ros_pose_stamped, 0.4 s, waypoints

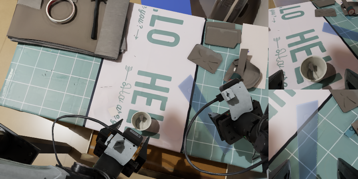R 374 -156 94, 26 47 -84, 88 -48 0, 58. L 207 9 108, 89 -3 -46, -3 -100 -1, 75. Camera 163 -23 767, 20 12 -97, 52 -85 0
right_pose: {position: {x: 0.3737, y: -0.1559, z: 0.0942}, orientation: {x: -0.826, y: -0.488, z: -0.242, w: 0.144}}
right_gripper: {position: 0.0580}
left_pose: {position: {x: 0.2068, y: 0.0091, z: 0.1080}, orientation: {x: 0.854, y: -0.015, z: 0.520, w: 0.006}}
left_gripper: {position: 0.0749}

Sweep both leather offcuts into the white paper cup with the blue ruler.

right_pose: {position: {x: 0.3720, y: -0.1563, z: 0.0922}, orientation: {x: -0.827, y: -0.488, z: -0.239, w: 0.145}}
right_gripper: {position: 0.0589}
left_pose: {position: {x: 0.2069, y: 0.0090, z: 0.1081}, orientation: {x: 0.854, y: -0.015, z: 0.520, w: 0.006}}
left_gripper: {position: 0.0753}
